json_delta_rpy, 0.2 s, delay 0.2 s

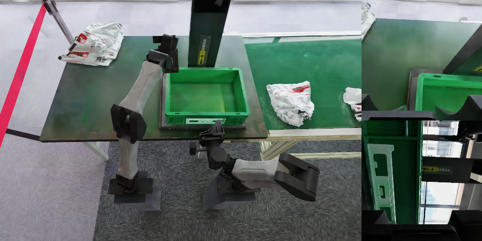R 239 -154 158, 100 6 -2, 2 4 100, 34. L 494 76 228, 72 0 -69, 3 -100 3, 52. Camera -140 34 914, 47 -2 -88, -2 -100 1

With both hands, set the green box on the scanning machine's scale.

{}
